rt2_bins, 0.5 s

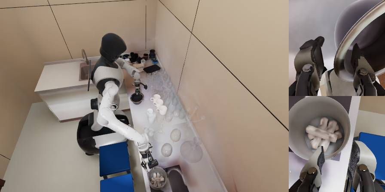R 207 -873 163, 12 -72 -69, -98 -19 2, 40. L 277 30 41, -9 -35 -93, -21 -91 37, 39. Camera 95 -1186 1348, 15 66 -74, 98 -22 0

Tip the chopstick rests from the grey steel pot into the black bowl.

0 126 114 125 125 125 115 170 128 128 128 128 128 128 170
